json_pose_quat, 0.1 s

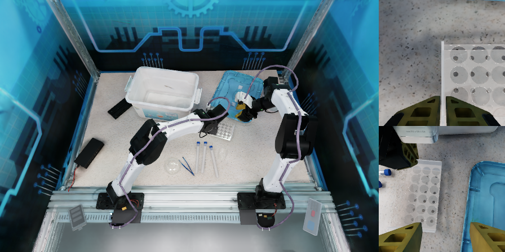R 383 -226 133, 15 68 -72, 98 -20 1, 40. L 348 -86 53, 45 -11 -89, -29 -96 -3, 2. Camera -165 2 959, 50 0 -87, 0 -100 0
{"right": {"position": [0.383, -0.226, 0.133], "rotation": [0.234, -0.719, -0.586, -0.292], "gripper": 0.040}, "left": {"position": [0.348, -0.086, 0.053], "rotation": [0.019, 0.960, -0.147, 0.238], "gripper": 0.002}}

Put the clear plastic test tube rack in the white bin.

{"right": {"position": [0.383, -0.225, 0.133], "rotation": [0.235, -0.719, -0.586, -0.292]}, "left": {"position": [0.351, -0.090, 0.084], "rotation": [0.036, 0.957, -0.138, 0.254], "gripper": 0.000}}
